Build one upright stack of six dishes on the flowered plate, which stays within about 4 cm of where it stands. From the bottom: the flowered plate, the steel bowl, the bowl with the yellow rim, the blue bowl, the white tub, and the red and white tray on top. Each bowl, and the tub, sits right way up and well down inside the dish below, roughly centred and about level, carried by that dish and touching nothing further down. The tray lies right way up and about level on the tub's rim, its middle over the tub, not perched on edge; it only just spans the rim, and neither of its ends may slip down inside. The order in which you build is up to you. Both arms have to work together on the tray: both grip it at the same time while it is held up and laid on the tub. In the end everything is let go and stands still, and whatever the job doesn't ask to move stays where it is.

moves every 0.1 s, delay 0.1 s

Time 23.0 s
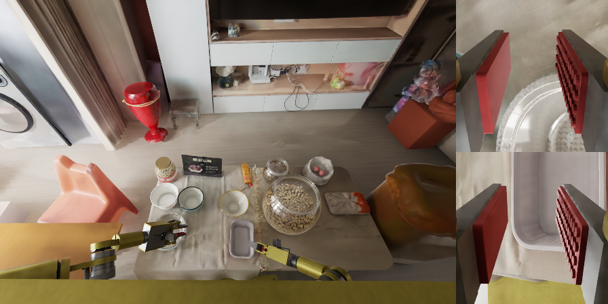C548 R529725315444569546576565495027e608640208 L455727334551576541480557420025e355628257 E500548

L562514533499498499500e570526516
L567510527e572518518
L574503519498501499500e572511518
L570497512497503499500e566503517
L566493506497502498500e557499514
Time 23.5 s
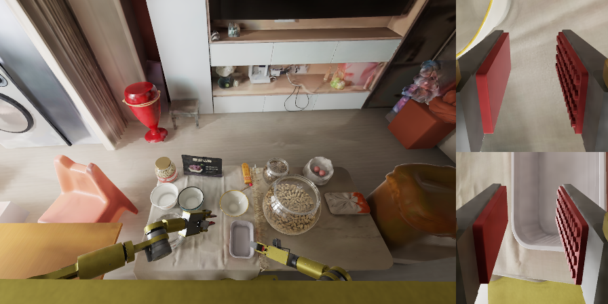C548 R529725315444569546576565495027e608640208 L488734348550577540479555419025e389639264 E500548

L552493501497502498500e543496510
L530494499e524497505
L512496500e509499501
L502499500
hold
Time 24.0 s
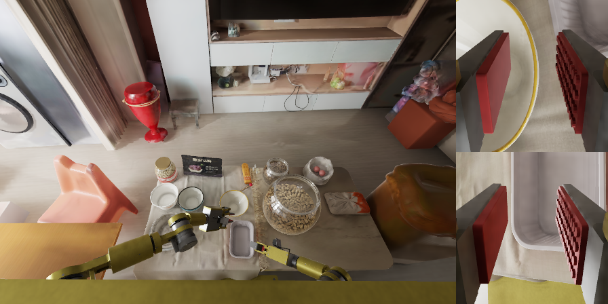C548 R529725315444569546576565495027e608640208 L506731349553577536478553418025e406638269 E500548

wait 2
L500504502
L499508505
L498510506
L499509507
L500509506
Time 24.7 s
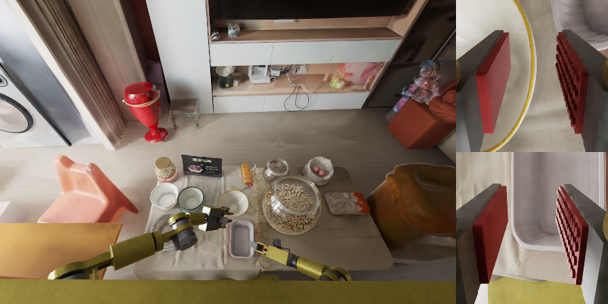C548 R529725315444569546576565495027e608640208 L505735351552577536478553418025e408637271 E500548

L500509506
L500509506
L501509506
L502509506
L502509506
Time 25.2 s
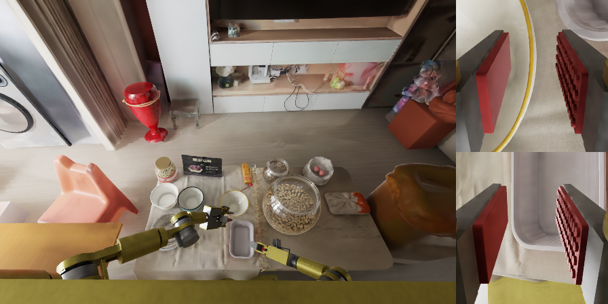C548 R529725315444569546576565495027e608640208 L505740354552577536478553418025e412634275 E500548

L501505503500500500474
L500500501500500500474
L500500500500500500485
hold
hold
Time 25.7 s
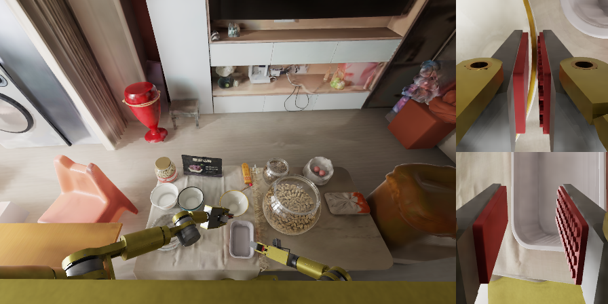C548 R529725315444569546576565495027e608640208 L506742356552577536478553418005e414633276 E500548

hold
L496490499
L493480497
L481477491500498500496
L470475487500497500496
L468472485500497499496
L463475483500497500496e465511467
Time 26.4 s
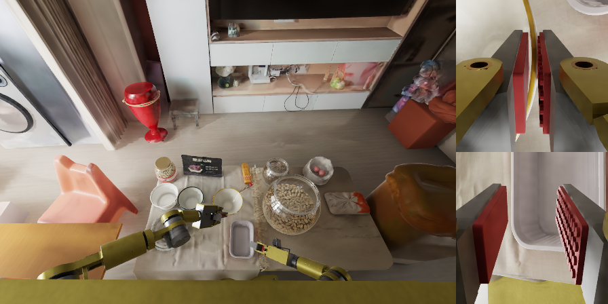C548 R529725315444569546576565495027e608640208 L497730352551577538482553417005e400638268 E500548

L462474484500497501496e469508466
L464475482500496500496
L468478484500497500496
L471480487500498500496
L480485491500498500496
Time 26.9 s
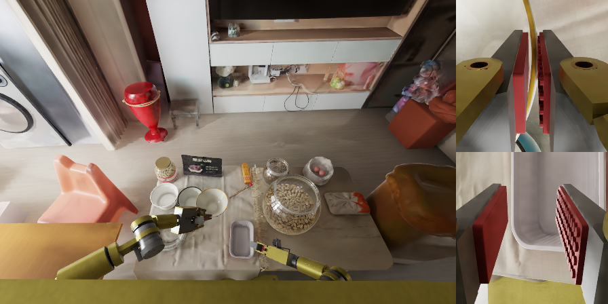C548 R529725315444569546576565495027e608640208 L479716343549577540486553416005e383641254 E500548

L486491493
L494495497
hold
hold
hold
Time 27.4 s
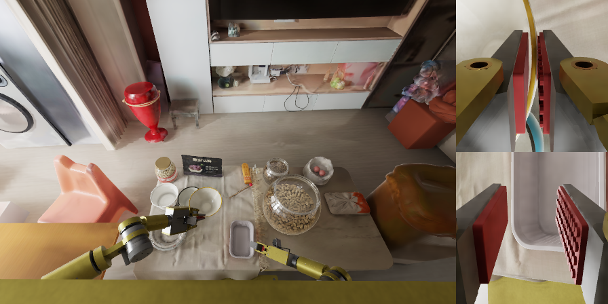C548 R529725315444569546576565495027e608640208 L474712342548577541488553416005e376640249 E500548

L485507496500497500496e491499491
L447523483499492500496e467493469
L412533467499489500496e444482449
L399531454499490502496e434469443
L414519452499495502496e442463453
L448508465e462472472
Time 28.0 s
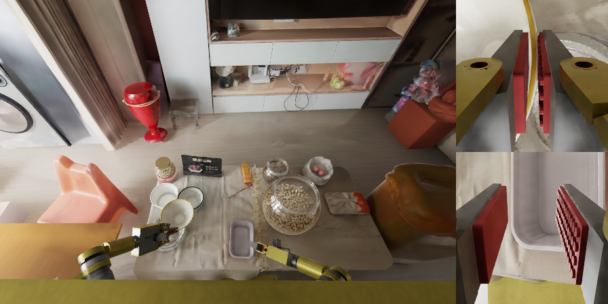C548 R529725315444569546576565495027e608640208 L439722328543577548500553415005e357632232 E500548

L480504484e485488490
L496501497
hold
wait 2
L501504499
L501510498
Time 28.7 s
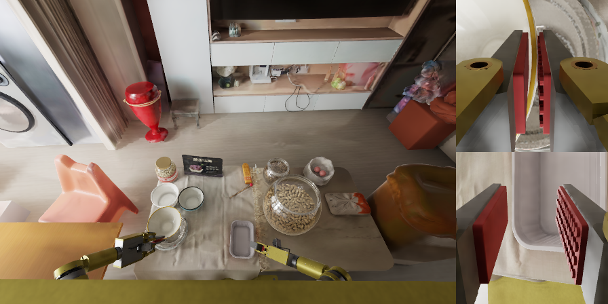C548 R529725315444569546576565495027e608640208 L430723322542577548500552415005e348626225 E500548

L501512499
L501512500499500500496
L500511501498500500496
L500512501497500500496
L500512502497500500496
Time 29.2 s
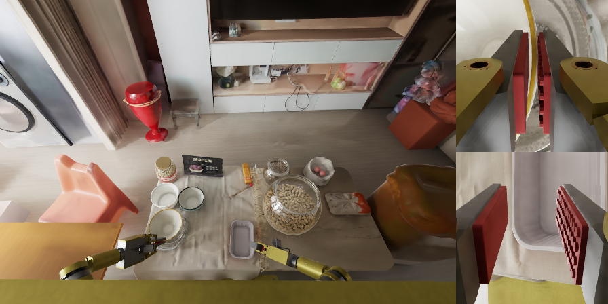C548 R529725315444569546576565495027e608640208 L430730322542578546501551414005e350628227 E500548

L500511502497500500496
L500511502497500500496
L500512502496500500496
L500509502
L500506502
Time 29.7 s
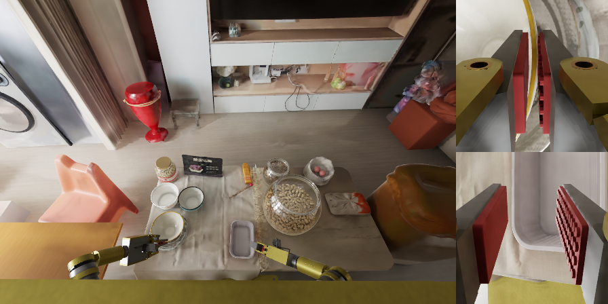C548 R529725315444569546576565495027e608640208 L430736323542581541501545411005e350628234 E500548

L500503501500500500514
L500501500500500501510
L500500500500500501509
hold
hold
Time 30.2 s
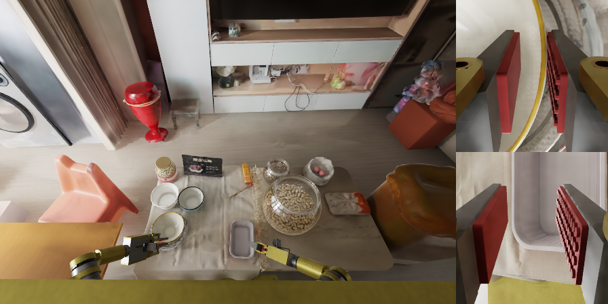C548 R529725315444569546576565495027e608640208 L430737324541581541501545411014e351629235 E500548

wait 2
L500491495
L500481490
L508474503497498497505
L514471517494495494505
L517471525494495494510
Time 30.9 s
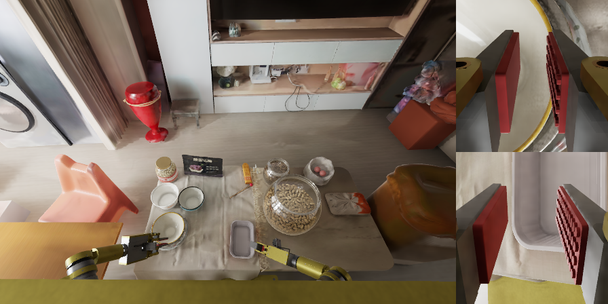C548 R529725315444569546576565495027e608640208 L433729323542582539504542409016e348627236 E500548

L517475527494495495508
L514481522496496496508
L509486516497497497500
L505492508
L501497503
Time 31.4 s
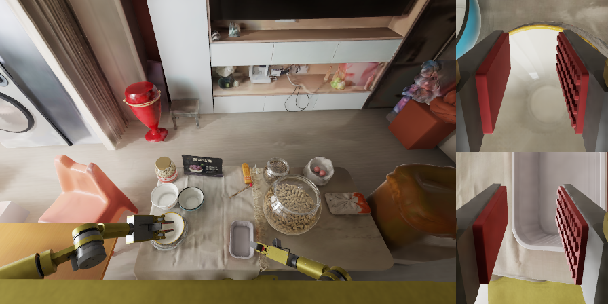C548 R529725315444569546576565495027e608640208 L439718334546582536514533407025e348626249 E500548

hold
hold
L500503506e504503501
L500510522500498501500e516510507
L501517538500495501500e530517515
L509519547498494499500e541519521
